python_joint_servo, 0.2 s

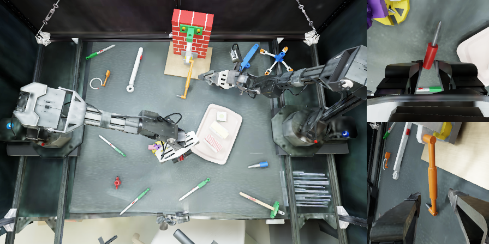R joints -34 8 56 -11 -38 67, 207 -99 82, 39 80 -46, 25 -57 -78, 31. L joints -6 28 0 -15 53 -118, -105 -14 42, -22 -12 -97, 49 -87 0, 15. Camera -165 -10 877, 23 -1 -97, -1 -100 1
right.servo_j([-0.597, 0.134, 0.982, -0.189, -0.662, 1.165])
right.gripper.move(0.031)
left.servo_j([-0.104, 0.488, 0.002, -0.257, 0.919, -2.064])
left.gripper.move(0.015)

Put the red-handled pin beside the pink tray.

right.gripper.move(0.032)
left.servo_j([-0.101, 0.500, 0.012, -0.249, 0.917, -2.057])
left.gripper.move(0.000)
